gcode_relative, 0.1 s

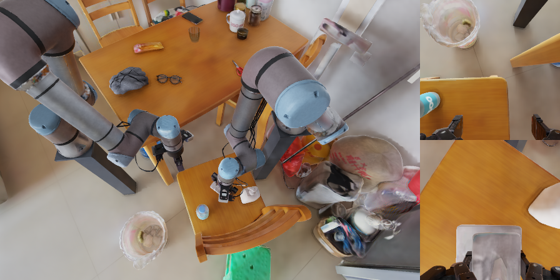R -241 -151 -180, 3 2 -100, -69 -72 -3, 59. L -124 53 -44, 1 0 -100, 98 20 1, 87. Camera -532 -44 855, 49 -6 -87, -12 -99 0

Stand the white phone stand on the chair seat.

T1 G91 G1 X-0.1 Y0.1 Z-11.8 A0.0 B0.0 C0.0 S18.7
